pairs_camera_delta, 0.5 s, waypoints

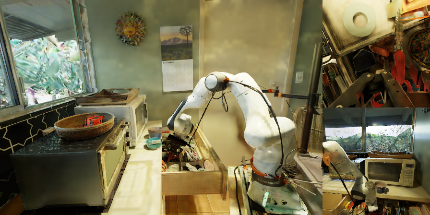R 75 375 1201, -33 93 14, -89 -36 28, 35. Camera 740, -4 -97 -22

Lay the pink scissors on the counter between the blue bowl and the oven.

position x=-12 y=+26 z=+7 rotation rx=+0.1 ry=+0.1 rz=+0.0 grip=+1
